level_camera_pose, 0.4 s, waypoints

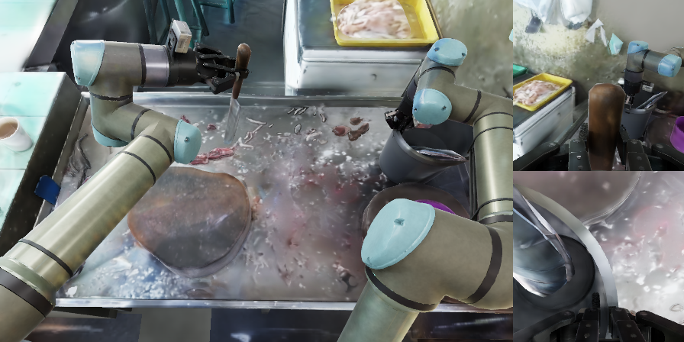R 442 811 569, 2 100 0, -100 2 3, 9. L -37 510 528, 84 39 37, 40 -2 -91, 32. Camera 1015, 0 88 47, 100 0 0
R611703392502600500400502503009 L491627382584539537540498409032

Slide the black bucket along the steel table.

R593702390502600500400502492000 L491628382585539536540498408000
